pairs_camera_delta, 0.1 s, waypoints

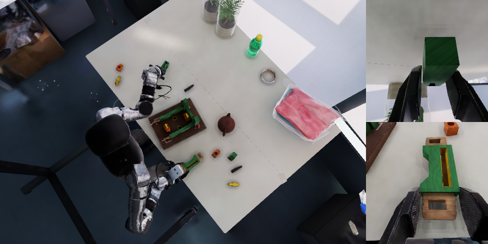R 7 223 1210, 71 -34 62, 57 79 -22, 44. L -112 -274 1328, 30 -30 91, -86 -49 12, 26. Camera 1257, -1 -26 -97

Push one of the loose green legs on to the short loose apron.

R: position x=+18 y=-64 z=-37 rotation rx=+5.9 ry=-3.7 rz=-22.8 grip=-44 | L: position x=-9 y=-23 z=-86 rotation rx=+9.3 ry=-14.2 rz=-1.0 grip=-26
